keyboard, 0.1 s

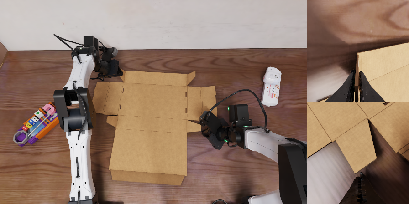R 199 802 311, -46 82 34, 60 1 80, 0. L -161 778 598, 52 79 31, 85 -48 -21, 3. Camera 818, -1 87 50, 100 1 0

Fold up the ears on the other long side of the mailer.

L> x2
